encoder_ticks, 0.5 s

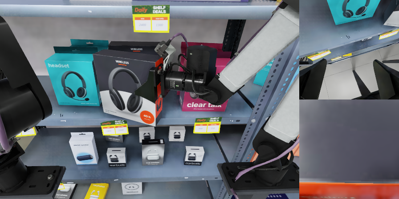R joints 42 86 22 58 -21 -1, 248 -2 144, 44 89 -10, 90 -44 -1, 62. L joints 57 40 47 -73 56 62, 169 342 209, 82 -27 -50, -31 -95 0, 86. Camera -256 -4 424, 84 -3 -55, -3 -100 1
2526,3023,2300,2703,1804,2034,62,2695,2507,2583,1222,2690,2749,86

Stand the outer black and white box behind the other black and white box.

2497,3077,2329,2746,1816,2036,20,2695,2507,2583,1222,2690,2749,87
